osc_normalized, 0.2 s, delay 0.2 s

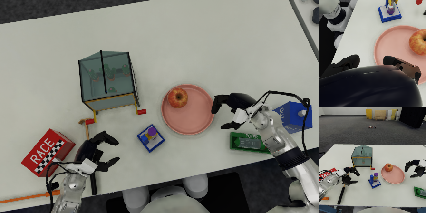R 305 -206 121, -24 61 -76, 96 27 -9, 44, tips -21 56 132, -22 107 126, -47 35 52. L 265 132 110, -5 -87 -48, 100 -5 -1, 36, tips 21 62 133, 18 100 131, 49 36 55. Camera 181 6 755, 30 -5 -95, -18 -98 0

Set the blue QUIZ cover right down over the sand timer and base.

[0.022, -0.178, 0.033, -0.117, -0.025, -0.081, -0.03, 0.000, 0.000, 0.000, 0.000, 0.000, 0.000, 0.000, 0.000, 0.000, 0.001, -0.001, -0.002, -0.005, 0.002, 0.002, 0.13, 0.000, 0.000, 0.000, 0.000, 0.000, 0.000, 0.000, 0.000, 0.000]
